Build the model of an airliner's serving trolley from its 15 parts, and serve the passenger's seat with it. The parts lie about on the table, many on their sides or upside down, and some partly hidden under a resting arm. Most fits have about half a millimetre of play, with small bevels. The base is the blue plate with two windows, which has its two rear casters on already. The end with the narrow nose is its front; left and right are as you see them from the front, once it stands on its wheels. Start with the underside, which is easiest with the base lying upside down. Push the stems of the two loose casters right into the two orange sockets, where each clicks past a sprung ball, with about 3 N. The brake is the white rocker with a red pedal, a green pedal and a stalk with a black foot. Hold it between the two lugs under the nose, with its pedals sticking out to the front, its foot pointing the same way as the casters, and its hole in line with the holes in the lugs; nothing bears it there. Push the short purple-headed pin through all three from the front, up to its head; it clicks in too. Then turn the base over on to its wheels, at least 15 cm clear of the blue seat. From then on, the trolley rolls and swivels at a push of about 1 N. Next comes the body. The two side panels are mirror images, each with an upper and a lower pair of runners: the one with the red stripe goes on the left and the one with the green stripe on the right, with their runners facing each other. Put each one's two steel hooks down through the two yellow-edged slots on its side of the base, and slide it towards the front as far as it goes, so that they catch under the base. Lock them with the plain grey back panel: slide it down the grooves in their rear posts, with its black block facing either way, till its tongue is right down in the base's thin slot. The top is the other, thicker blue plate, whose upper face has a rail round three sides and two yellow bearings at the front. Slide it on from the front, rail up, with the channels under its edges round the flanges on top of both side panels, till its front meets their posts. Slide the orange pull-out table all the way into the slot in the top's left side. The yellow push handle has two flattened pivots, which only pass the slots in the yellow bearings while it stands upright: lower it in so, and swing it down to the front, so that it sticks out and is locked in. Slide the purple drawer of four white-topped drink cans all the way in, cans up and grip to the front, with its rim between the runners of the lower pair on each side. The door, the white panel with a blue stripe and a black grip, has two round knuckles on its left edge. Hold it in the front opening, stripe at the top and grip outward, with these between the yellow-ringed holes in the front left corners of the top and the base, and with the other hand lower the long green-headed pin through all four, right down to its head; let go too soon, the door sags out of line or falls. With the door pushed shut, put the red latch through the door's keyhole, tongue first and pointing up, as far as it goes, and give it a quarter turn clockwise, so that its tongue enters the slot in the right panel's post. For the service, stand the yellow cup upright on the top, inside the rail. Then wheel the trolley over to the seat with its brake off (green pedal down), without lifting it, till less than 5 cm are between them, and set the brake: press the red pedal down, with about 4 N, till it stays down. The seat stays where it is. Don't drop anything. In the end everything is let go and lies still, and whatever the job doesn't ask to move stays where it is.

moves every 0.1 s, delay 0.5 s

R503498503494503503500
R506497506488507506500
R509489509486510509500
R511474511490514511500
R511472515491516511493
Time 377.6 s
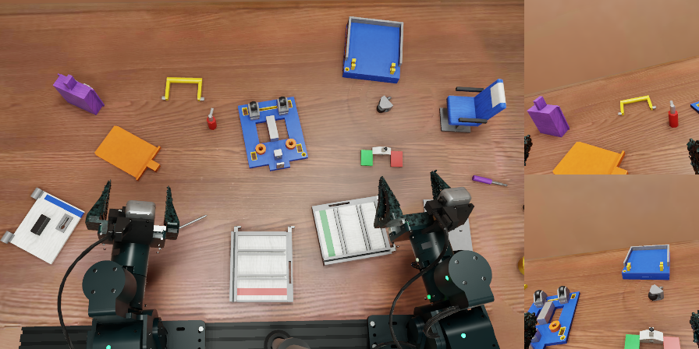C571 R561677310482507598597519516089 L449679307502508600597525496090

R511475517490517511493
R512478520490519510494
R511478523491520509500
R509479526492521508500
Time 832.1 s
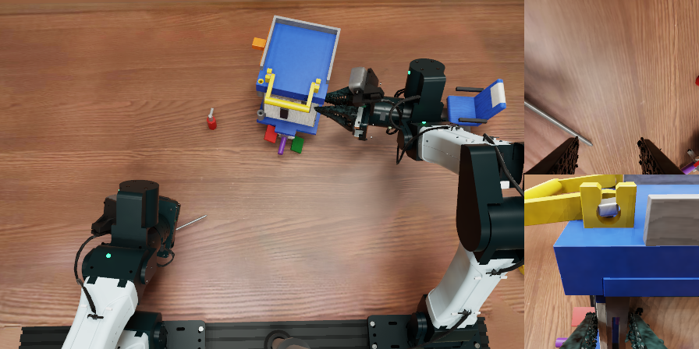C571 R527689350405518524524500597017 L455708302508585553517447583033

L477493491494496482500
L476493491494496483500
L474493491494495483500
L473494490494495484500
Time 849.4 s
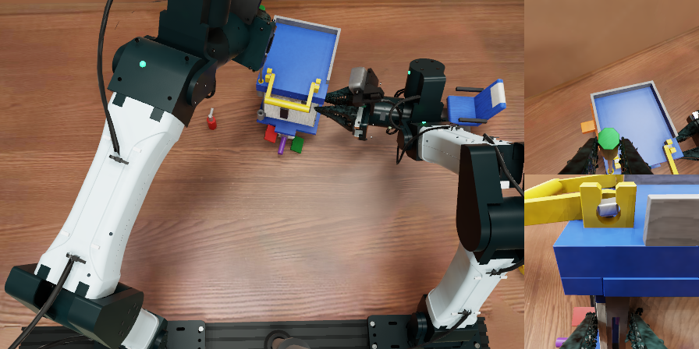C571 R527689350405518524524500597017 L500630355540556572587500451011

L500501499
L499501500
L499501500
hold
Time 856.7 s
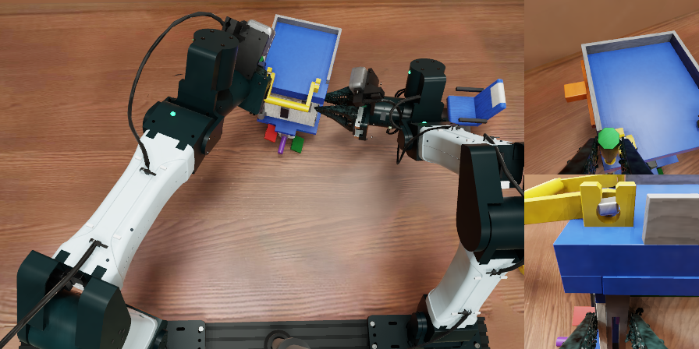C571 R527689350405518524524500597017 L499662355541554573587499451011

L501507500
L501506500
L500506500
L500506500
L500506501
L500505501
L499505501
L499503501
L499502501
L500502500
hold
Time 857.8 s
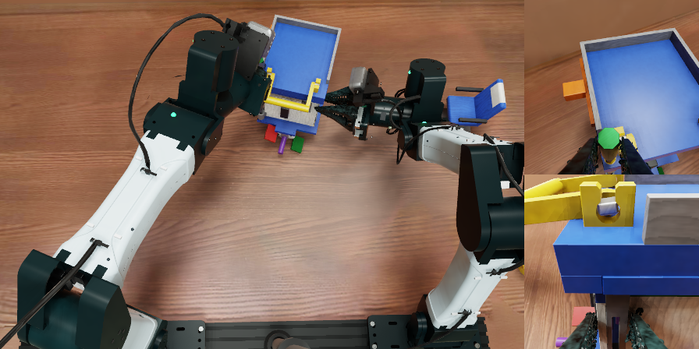C571 R527689350405518524524500597017 L499663355541555573587499451011

L499502501
L498502501
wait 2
L500498499
L500498499
L500498500
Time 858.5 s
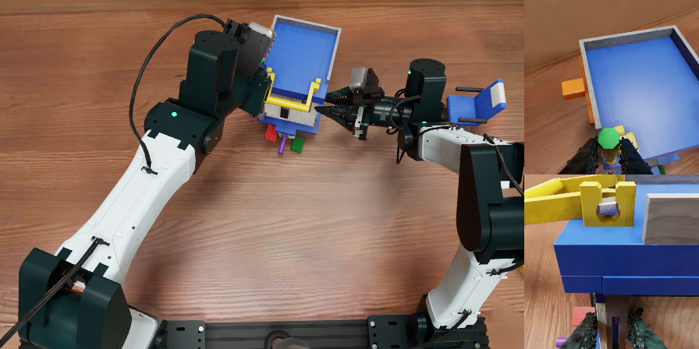C571 R527689350405518524524500597017 L499664355541556572587499451011

L499500500
L500502500
L500504499
L500506500
L500506500
L500506500501500499490
L500506500
L501506500
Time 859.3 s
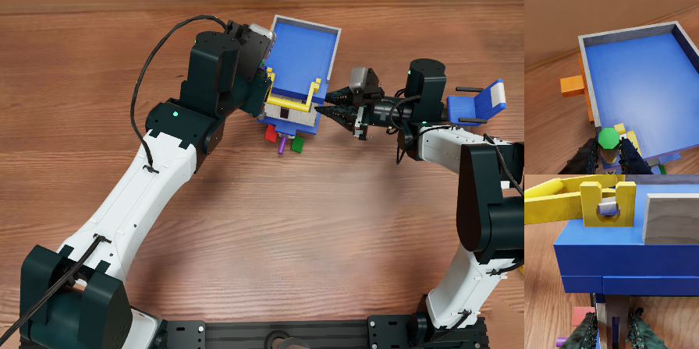C571 R527689350405518524524500597017 L500665355541556572587499451011

L501505500
L501505500
L501506500499500499490
L501507499
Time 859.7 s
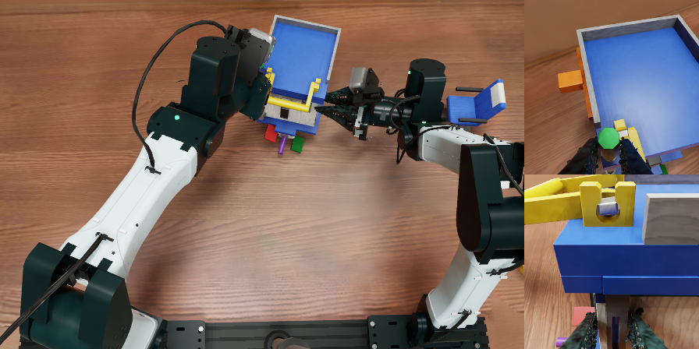C571 R527689350405518524524500597017 L499667355541556572587499451011

L501506500
L501505500
L501502500
L501499501500500499490
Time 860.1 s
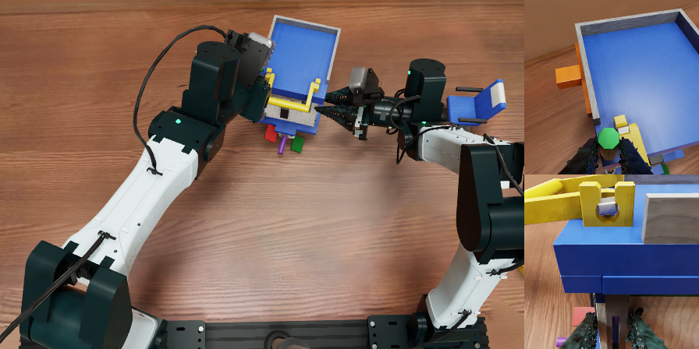C571 R527689350405518524524500597017 L499669355541555572587499451011

L501499501
hold
L502499501
L502499501
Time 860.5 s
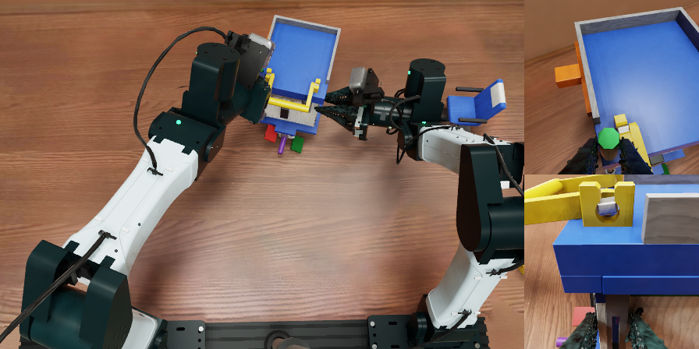C571 R527689350405518524524500597017 L499669355541555572587499451011

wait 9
L501499501500500500515
L501499501500500500515
L500498501500500500511
L500492500
L500491500503502501500
L500491500503502501500
L500491500503502501500
L500491500503501501500
L497487494
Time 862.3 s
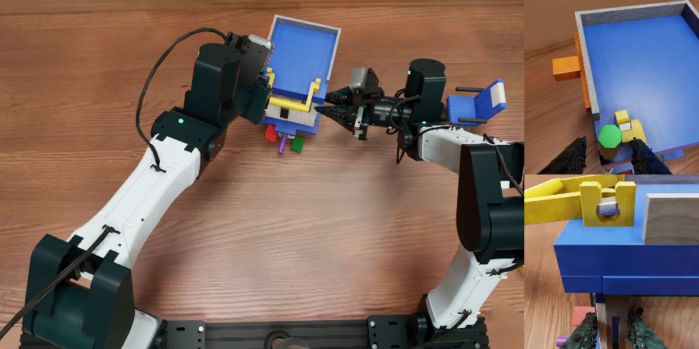C571 R527689350405518524524500597017 L500672355541557571588497452024

L493484489
L486475478
L481471468
L485482474
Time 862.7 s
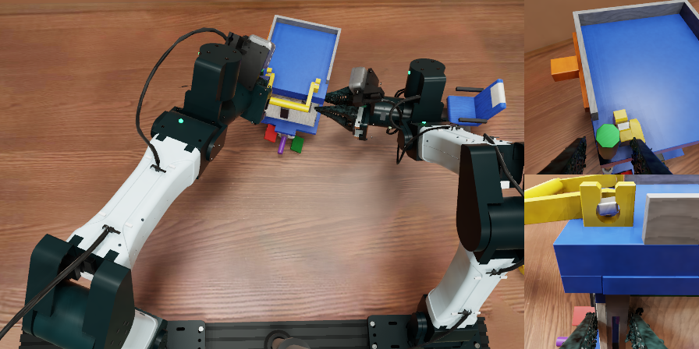C571 R527689350405518524524500597017 L500672355541557571587497451024

L490497486
L494514495497500501500
L495520497495500502500
L495519497495499502500
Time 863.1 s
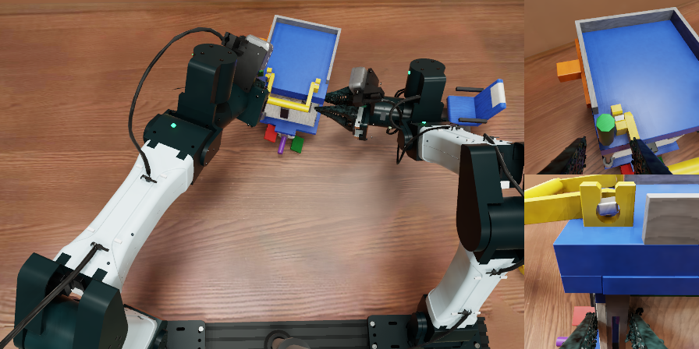C571 R527689350405518524524500597017 L498665351542556572587499450024

L496518497496499501500
L496515498497499501500
L497509500
L499502501
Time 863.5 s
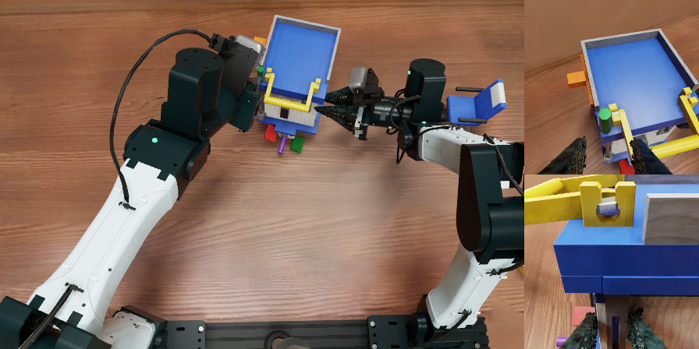C571 R527689350405518524524500597017 L496658347543552574586500450024

hold
hold
R502500500500500500505 L488509500498497500500
R504500501 L475518499497495501500
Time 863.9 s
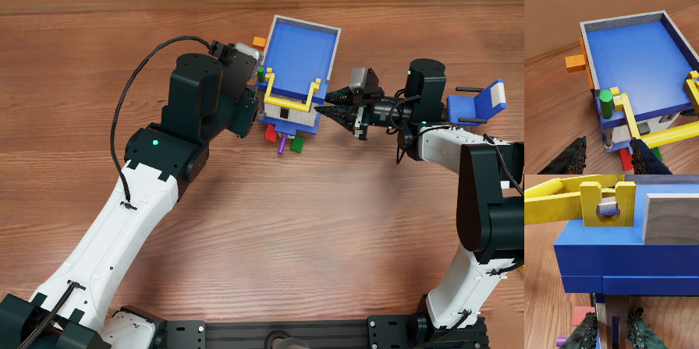C571 R527689350405518524524500597017 L495662345542555572587499450024

R504500500 L476517498497495501500
R506499501 L476515497497495501505
R510499502 L476513497498495501505
R510499503 L479510497500495501500
R512499505501500500500 L482514497500495501500
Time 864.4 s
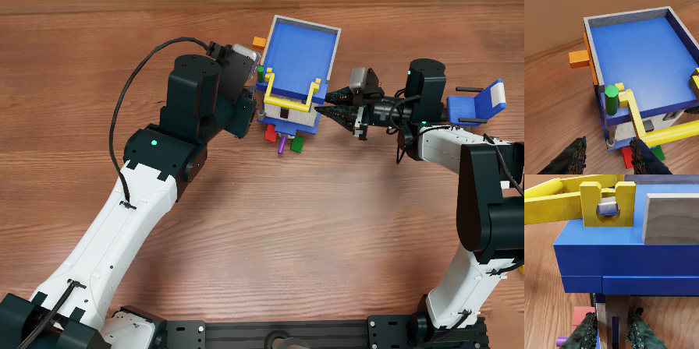C571 R527689350405518524524500597017 L493665346540557572588499452024

R515499506 L483519498499494502500
R515499507 L483520498498494502500
R517499509501500499500 L484525499497493502500
R518499510 L484532501497491502500
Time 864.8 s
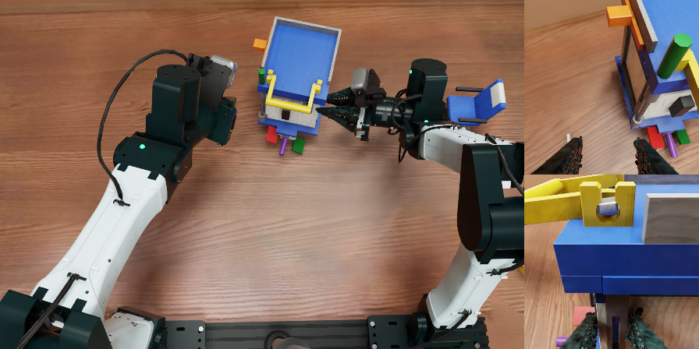C571 R528689349404517522523500597017 L483674345534562571591497459029

R516499510 L486533501496491502500
R517500509 L485538500494490503500
R516500509502500500500 L485535501495491503500
R515499510 L485533501495491502500
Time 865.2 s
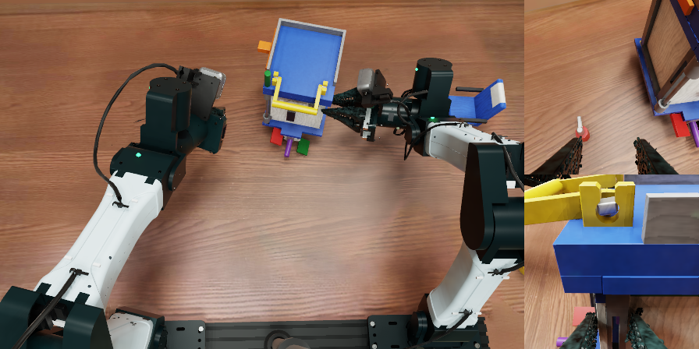C571 R530689349404517521521501598017 L479681344530564571593497463029

R512499509503501500500 L488524500496492502500
R511500508 L492519503497494501500
R510500508 L494515507498495501500
R510499508 L495516507498496501500
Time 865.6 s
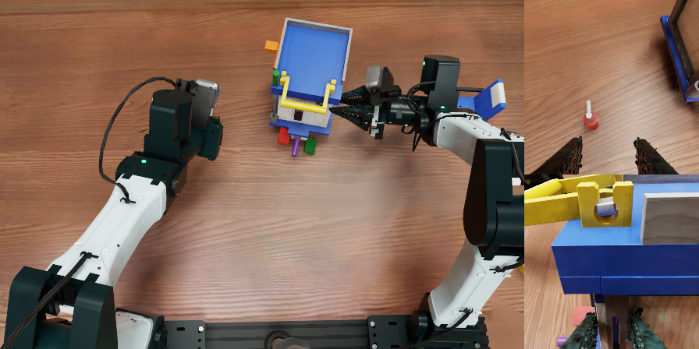C571 R534689350403518519520501598017 L475691344524567570595498469029

R509500508 L496514507499496501500
R509500508 L496510506499496501500
R508500507502501499500 L496511505499496501500
R509500508 L496510505499497501500
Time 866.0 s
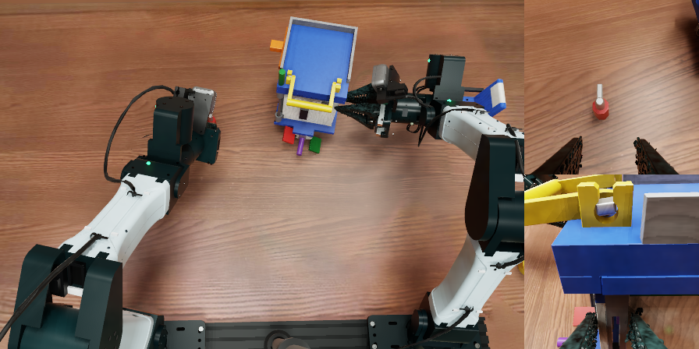C571 R536689350403517519519501598017 L473699345520570569597498474029

R508500508 L497509505499497501500
R509500508 L497506503499497501500
R510499508502501500500 L497503503
R510500508 L497500503
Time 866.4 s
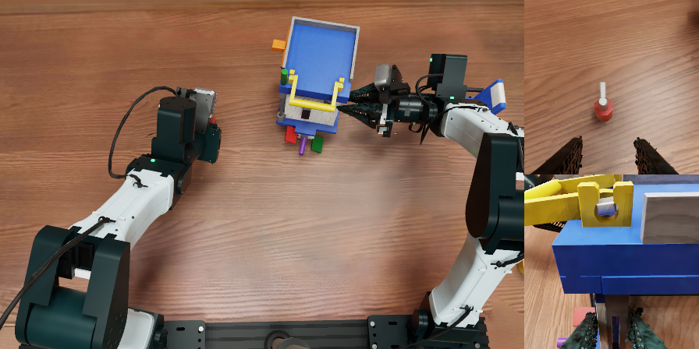C571 R537689351403517518519501598017 L472703346518571568597499476029

R509500508 L497500503
R507500507 L498500503
R506500507 L498500503
R506500507 L498500503
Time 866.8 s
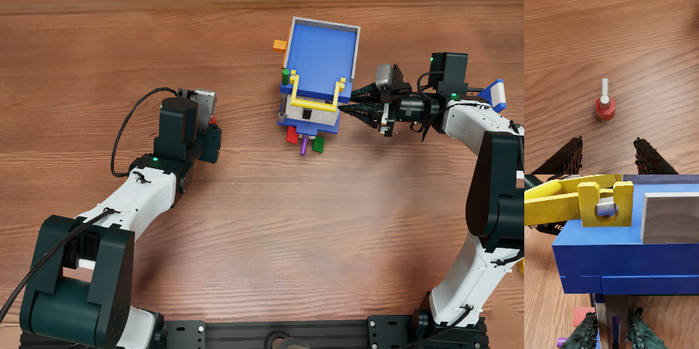C571 R538689351403517518518501598017 L472706347517571568597499477029

R506499507 L499499503
R505500506 L500498503
R503500504 L501497502
R501500503 L501497502
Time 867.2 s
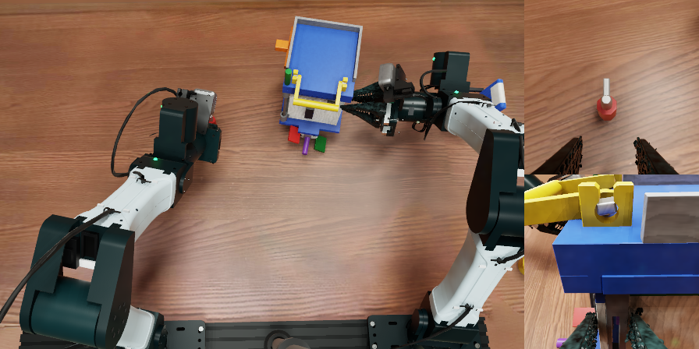C571 R539689351403517518518501598017 L472706347516572568597499478029

R500500502 L501497502
L501497502
L501497502
L501497502
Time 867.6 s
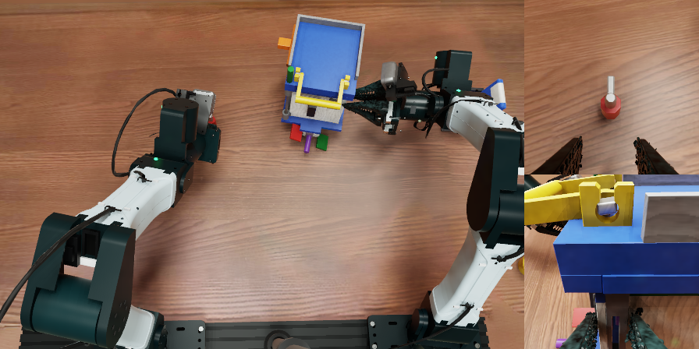C571 R540689352403516519519500598017 L471707347515572568598499479029

R500500501500500499521 L504506512
R500500501500500499521 L507514519
R499498499500499500512 L506516515
R499496498 L503517509
R499495498 L503512511
R504495497 L503511513
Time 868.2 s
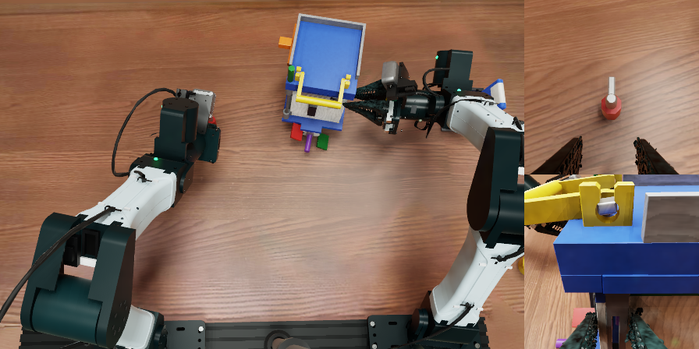C571 R540689353403517519519500598021 L471706348515571568598499479029

R509495496 L503511510
R509495498503499502500 L502508506
R509494499505499502500 L502504502
R507494497504499502500 L501502501
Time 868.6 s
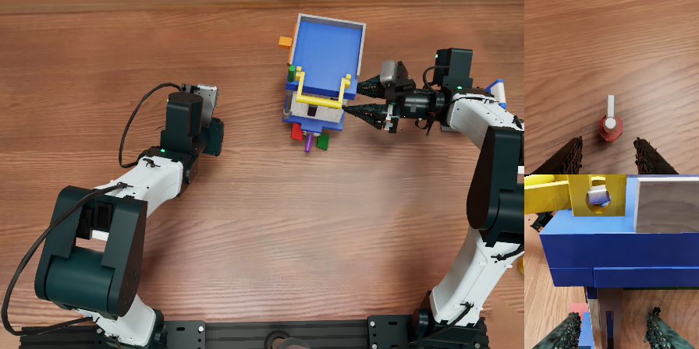C571 R541690353404519520520500598037 L472711353515571568598499479029

R508494498504499502500
R508494498504499502500
R508494499504499502500
R508494499504499502500
